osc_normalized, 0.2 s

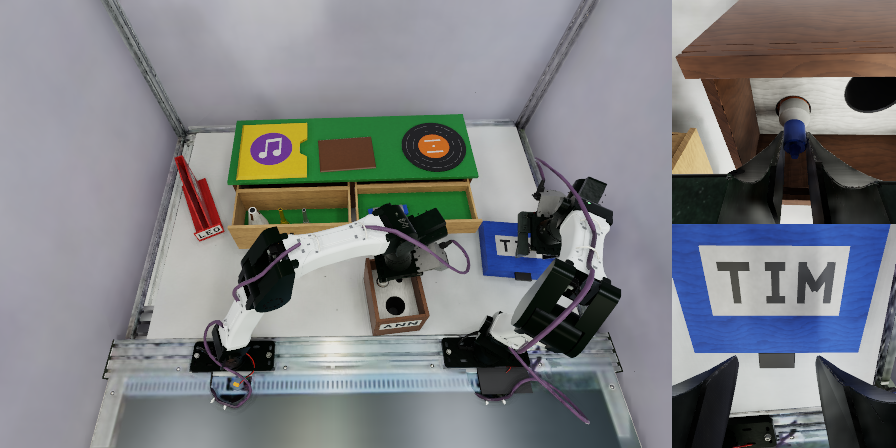R 219 -437 101, 33 -4 -94, -11 -99 0, 62. L 161 -68 105, 3 -16 -99, -100 -10 -1, 17. Camera -178 35 956, 50 1 -87, -1 -100 -2

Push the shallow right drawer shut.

[0.000, 0.000, 0.000, 0.000, 0.000, 0.000, -0.36, -0.001, -0.003, 0.007, 0.000, 0.000, 0.000, 1.00]
